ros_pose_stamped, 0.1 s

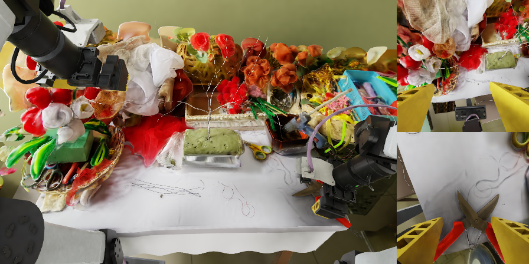R 229 -231 24, 13 32 -94, 99 -14 9, 82. L 270 269 303, 47 -1 -88, -2 -100 0, 94. Camera -81 14 568, 67 10 -74, 11 -99 -4
right_pose: {position: {x: 0.2291, y: -0.2309, z: 0.0243}, orientation: {x: -0.738, y: -0.652, z: -0.155, w: 0.079}}
right_gripper: {position: 0.0819}
left_pose: {position: {x: 0.2701, y: 0.2695, z: 0.3031}, orientation: {x: 0.970, y: -0.009, z: 0.245, w: 0.004}}
left_gripper: {position: 0.0944}

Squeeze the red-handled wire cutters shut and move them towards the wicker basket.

right_pose: {position: {x: 0.1963, y: -0.2258, z: 0.0416}, orientation: {x: -0.740, y: -0.651, z: -0.149, w: 0.084}}
right_gripper: {position: 0.0897}
